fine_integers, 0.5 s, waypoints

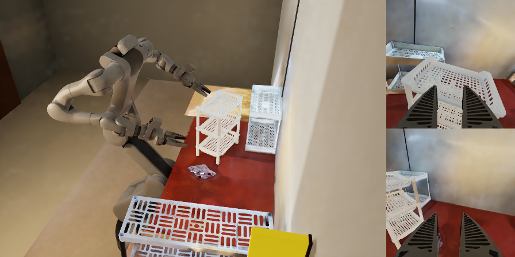R 348 -120 324, 84 41 -36, 44 -90 0, 54. L 338 311 392, 89 -9 -45, -1 -98 18, 59. Camera 886 -1467 1398, -28 78 -56, 94 34 0
34808,-12020,32447,-23350,-5445,-16042,5441,33763,31053,39237,25437,1281,15508,5921

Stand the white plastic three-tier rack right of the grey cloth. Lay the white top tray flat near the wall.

31193,7335,28719,-21406,-8623,-14439,5479,39679,39712,39989,26748,-2416,13924,5974
